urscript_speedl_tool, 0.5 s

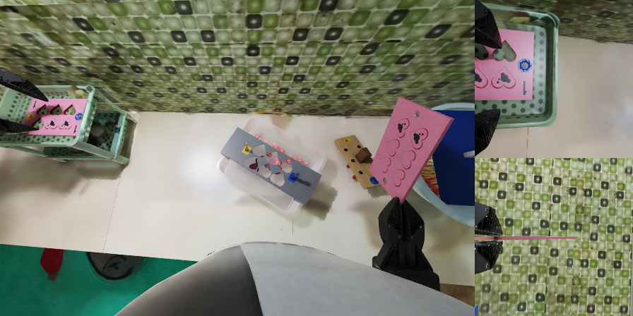R 296 384 5, 2 -20 98, 100 -7 -3, 5. L -517 373 222, 36 93 0, -4 2 -100, 74. Camera 607, -6 96 26, 100 6 0

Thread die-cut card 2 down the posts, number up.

speedl(in_tool([-0.005, -0.022, 0.027, 0.24, 0.01, -0.70]), a=5) # right
rq_move(255) # right
speedl(in_tool([0.000, 0.000, 0.000, 0.00, 0.00, 0.00]), a=5) # left
rq_move(51) # left
